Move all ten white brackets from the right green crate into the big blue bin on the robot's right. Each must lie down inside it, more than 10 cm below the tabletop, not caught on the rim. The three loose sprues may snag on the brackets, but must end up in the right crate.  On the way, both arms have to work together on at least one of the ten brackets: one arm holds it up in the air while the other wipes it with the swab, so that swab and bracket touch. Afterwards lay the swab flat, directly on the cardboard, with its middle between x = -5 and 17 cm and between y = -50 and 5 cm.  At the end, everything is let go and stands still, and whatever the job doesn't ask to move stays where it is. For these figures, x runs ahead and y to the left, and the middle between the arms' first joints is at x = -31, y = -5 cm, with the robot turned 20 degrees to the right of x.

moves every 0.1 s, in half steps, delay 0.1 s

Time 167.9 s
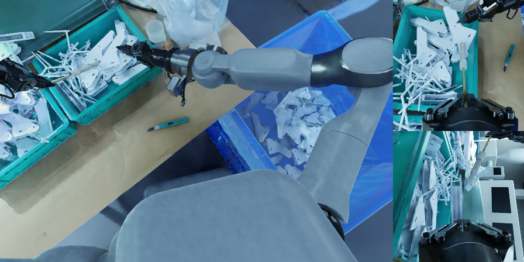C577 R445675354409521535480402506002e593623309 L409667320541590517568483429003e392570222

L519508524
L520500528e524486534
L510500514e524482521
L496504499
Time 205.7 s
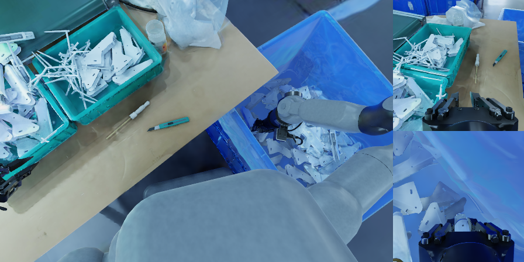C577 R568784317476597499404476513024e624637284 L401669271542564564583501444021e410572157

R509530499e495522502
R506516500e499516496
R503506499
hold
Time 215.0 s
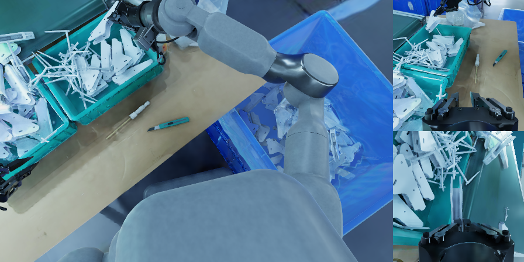C577 R439673378426557535446418517002e573649314 L401669271542564564583501444021e410572157

R610412481518470443499
R620422483516474442499e511404504
R628436479512478447499e518414496
R629446475509482450499
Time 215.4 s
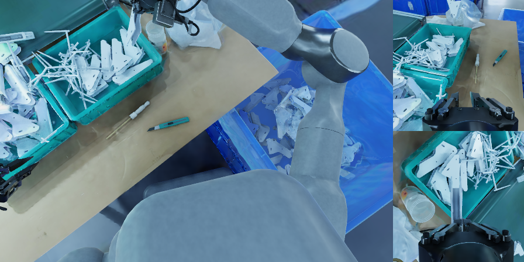C577 R460659373446579529417445496002e576629316 L401669271542564564583501444021e410572157

R637470471505488455499
R633484466503492461499
R637508465499502468499e582400448
R638518463498508474499
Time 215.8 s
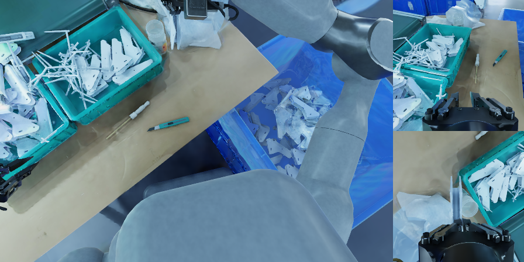C577 R491653365474593526404477486002e587612310 L401669271542564564583501444021e410572157

R635544460493516483499
R626558455491522489499e586488443
R620570455489526496499e586508441
R611576454489528502499
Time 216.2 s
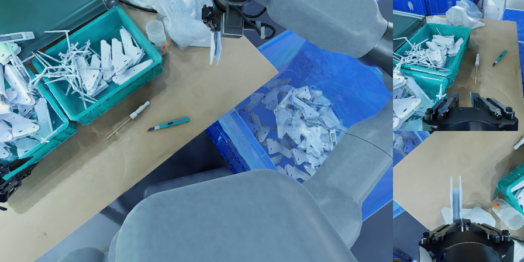C577 R515660358488596525401488498002e603604300 L401669271542564564583501444021e410572157

R611584454489532502499
R606588450487532502499
R601588446485530501499
R600588444485530499499
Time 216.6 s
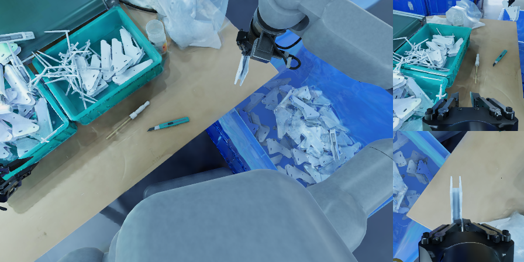C577 R539676350491598519403487522002e620612287 L401669271542564564583501444021e410572157

R598590439485528495499e548528436
R594592435483528494499e540526440
R589590432482526492499
R587592427481526489499
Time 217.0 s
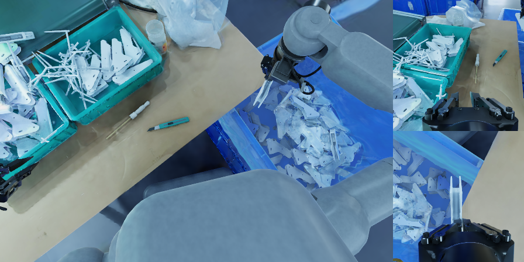C577 R563697336498600508411494546002e631620272 L401669271542564564583501444021e410572157

R583594421479524486499
R581594418478524484499
R576594414477522481499
R573594411476520479499
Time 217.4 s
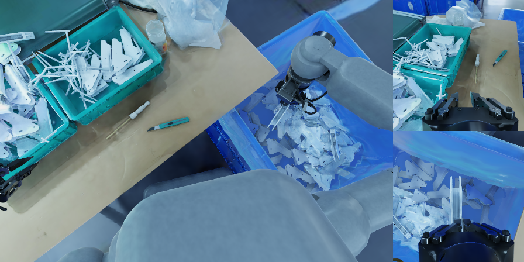C577 R580716321509599493421511561002e635624265 L401669271542564564583501444021e410572157

R572594409474520478499
R570592408474518476499
R566592407475518474499
R565594404472518476499
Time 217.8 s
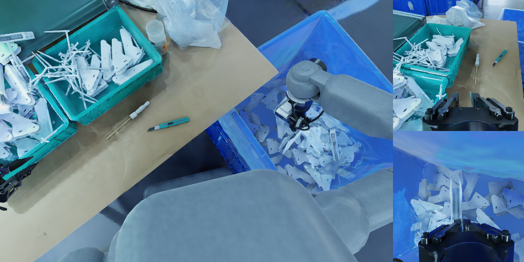C577 R594736302523594474434535567002e634626267 L401669271542564564583501444021e410572157

R569594405472516476499e479532541
R571592406473518474499e473542546
R566592407473518474499
R568592407473518474499
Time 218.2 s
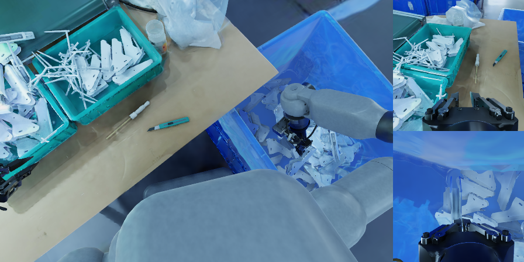C577 R605753285532583455448555565002e630631275 L401669271542564564583501444021e410572157

R568586414475516474499
R568582420477514475499
R552580442483512481499
R540578459490508486499
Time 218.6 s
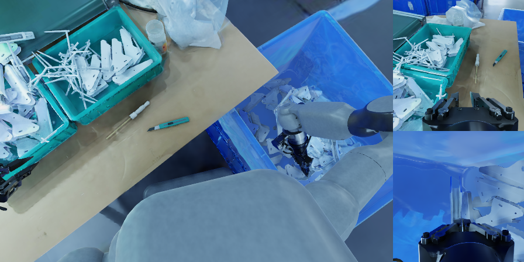C577 R618773266539566436468575557002e620645286 L401669271542564564583501444021e410572157

R524566481495504490499
R513558492498502495499
R508542501
R506526500
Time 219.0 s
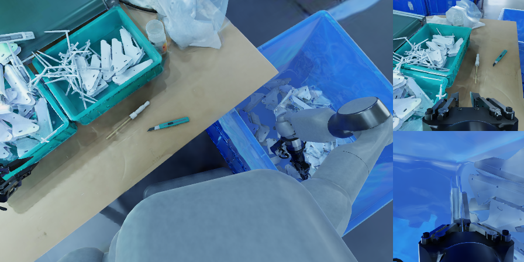C577 R622787262541561432473579555002e612657290 L401669271542564564583501444021e410572157

R504512501
R499504502
hold
hold
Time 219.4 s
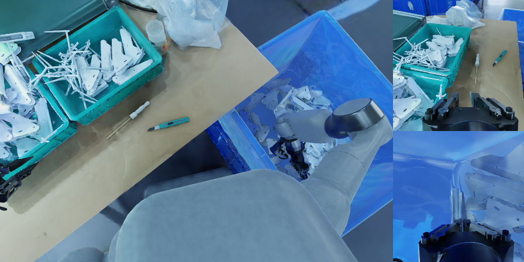C577 R622789262541561432474579555002e611659290 L401669271542564564583501444021e410572157

hold
R499502502500500500540
R499502502500500500540
R495504509507500505540
R490504516512500508540
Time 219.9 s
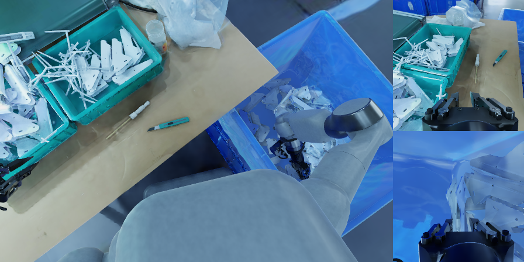C577 R622789262541562433473578556035e612658290 L401669271542564564583501444021e410572157

R480492533524500515538
R467486558539500522526
R465442575541500523513
R480402559536498519500
